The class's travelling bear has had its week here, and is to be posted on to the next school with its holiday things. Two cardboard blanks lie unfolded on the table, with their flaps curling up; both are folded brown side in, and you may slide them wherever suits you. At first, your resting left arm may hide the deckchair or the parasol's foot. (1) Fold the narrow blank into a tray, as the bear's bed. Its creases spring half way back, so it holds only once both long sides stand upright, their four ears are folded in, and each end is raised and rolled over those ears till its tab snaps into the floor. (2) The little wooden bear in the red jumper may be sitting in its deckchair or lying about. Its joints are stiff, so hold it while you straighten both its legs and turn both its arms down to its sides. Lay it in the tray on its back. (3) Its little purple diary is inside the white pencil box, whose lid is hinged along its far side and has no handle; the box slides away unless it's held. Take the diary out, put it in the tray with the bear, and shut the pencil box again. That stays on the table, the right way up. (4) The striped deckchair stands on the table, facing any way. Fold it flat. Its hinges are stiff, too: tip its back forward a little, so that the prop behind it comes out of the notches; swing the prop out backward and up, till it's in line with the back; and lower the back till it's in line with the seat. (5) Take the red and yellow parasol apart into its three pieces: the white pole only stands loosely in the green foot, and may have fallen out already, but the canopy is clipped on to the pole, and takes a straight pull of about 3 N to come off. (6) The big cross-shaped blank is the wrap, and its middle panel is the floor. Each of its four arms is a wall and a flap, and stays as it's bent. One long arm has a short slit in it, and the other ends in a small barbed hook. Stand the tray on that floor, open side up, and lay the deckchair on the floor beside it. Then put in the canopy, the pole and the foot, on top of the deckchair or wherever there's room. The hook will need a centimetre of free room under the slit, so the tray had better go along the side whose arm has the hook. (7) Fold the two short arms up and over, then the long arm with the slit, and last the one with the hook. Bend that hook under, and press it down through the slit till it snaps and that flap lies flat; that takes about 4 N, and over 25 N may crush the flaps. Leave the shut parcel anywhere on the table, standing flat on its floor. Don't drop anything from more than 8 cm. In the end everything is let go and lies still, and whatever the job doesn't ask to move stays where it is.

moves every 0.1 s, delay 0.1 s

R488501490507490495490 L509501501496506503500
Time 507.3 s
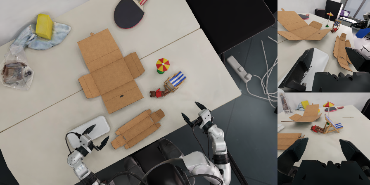C581 R563815281437533570577517561083e595796204 L462811254563528573578475442083e463797186

R476501481513480489490 L518503502493512507500
R468503474518473485486 L525504502490517510500
R465504472519471484490 L526505501489518510500
R465504471519471484486 L526506500488517510500
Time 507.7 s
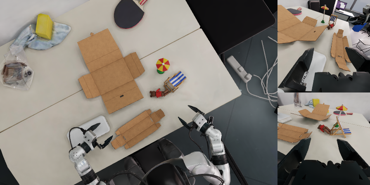C581 R555815275426531559562498579067e594795203 L468811256570538561571477433083e461795189

R466506470519471484490 L525507499488517510500e491483514
R466507469519471484485 L524508499488517510500e491482516
R465508469519470484489 L525508499489517509500
R465508469519470484485 L527510498489517509500
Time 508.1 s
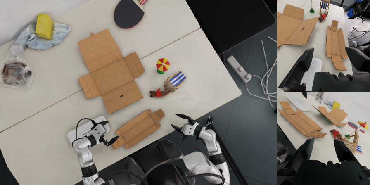C581 R544817266415535539529469591049e594796204 L477813256574554539559476423083e459789196

R466509469519470484490 L525510498488517510500
R468511469518471485486 L523512498488517510500
R469513468518471485490 L521513497488517510500e502486525
R470515468518471485485 L517518495488516510500e503486523
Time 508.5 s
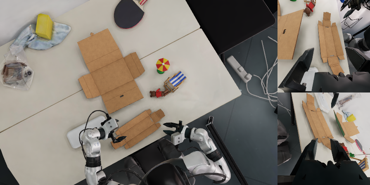C581 R532820256413546518489446583030e595798209 L486816256573567515543471415083e459786204

R470517468518470484489 L515520493488516510500
R481512478511480490495 L509515495493510506500
R492506487504491495500 L502506497497504503500
R499502493
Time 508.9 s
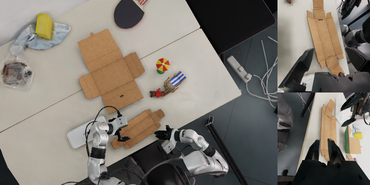C581 R524825248418557503458436564018e594801215 L491822254567574495532464412083e461783211

R499500495 L499498502
R499500497 L499498502
R498500497 L499498502
R499499498 L499498502
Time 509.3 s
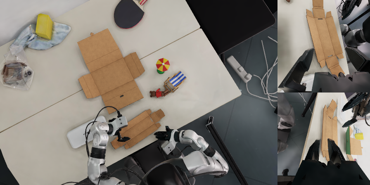C581 R523825248418558502457436564018e594801215 L491822254567574494532464412083e461783211

R499499499 L499499502
hold
hold
hold
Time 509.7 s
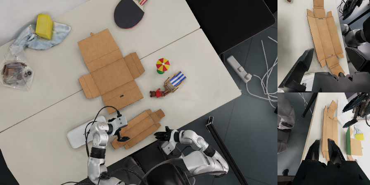C581 R523825247418558501456437564018e594801215 L491822254567574495533464412083e461783211

hold
R499506502 L501505501
R499512504500501500500 L502510503
R499518505 L502515504
R500519505 L502517503
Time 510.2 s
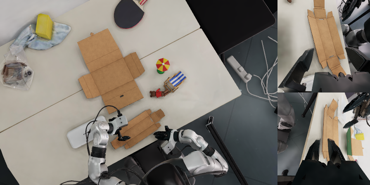C581 R523827248418557501457437564018e594802216 L491823255567574495532465412083e461784212

R498514507 L501516500e501499502
R496510508 L500513498e499496501
R494507509 L502510496
R494507508 L502509497
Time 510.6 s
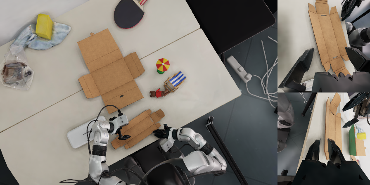C581 R522832250418558501456437564018e592803218 L491828256566575495533466412083e462784213

R495506509 L501508498
R495507509 L502509497
R497505506 L502507497
R499503503 L502505498
